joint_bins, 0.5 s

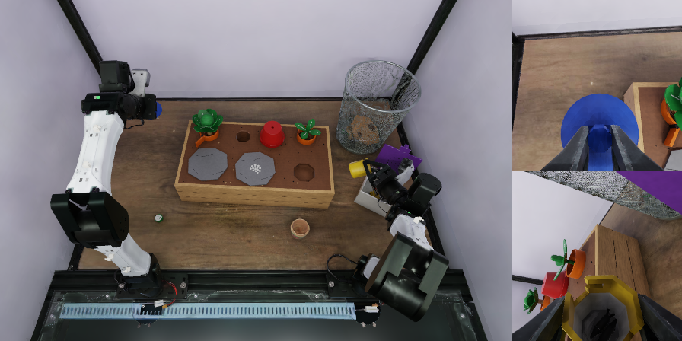R joints -33 65 20 22 -54 45, 312 -342 163, 89 38 -24, -2 -48 -88, 46. L joints 2 96 100 -50 5 5, 450 317 288, 69 -5 -72, -6 -100 0, 15. Camera -177 4 938, 53 0 -85, -1 -100 0

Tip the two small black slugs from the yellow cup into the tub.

101 153 137 123 98 119 0 128 128 128 128 128 128 0
